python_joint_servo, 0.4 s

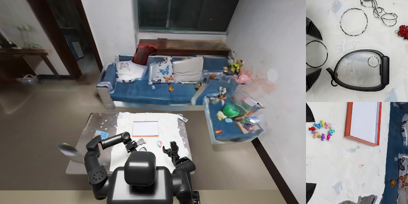R joints 23 -15 -14 -159 -40 80 -14, 361 -224 123, 77 14 -62, 17 -99 -1, 94. L joints -67 38 -84 -103 129 79 63, 315 116 9, 0 -1 -100, -82 -58 0, 49. Camera -102 -52 1259, 67 -2 -74, -1 -100 2
right.servo_j([0.402, -0.262, -0.236, -2.783, -0.694, 1.390, -0.240])
right.gripper.move(0.094)
left.servo_j([-1.178, 0.667, -1.467, -1.804, 2.249, 1.371, 1.091])
left.gripper.move(0.049)

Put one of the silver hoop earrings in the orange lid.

left.servo_j([-1.218, 0.665, -1.495, -1.808, 2.324, 1.363, 1.135])
left.gripper.move(0.036)
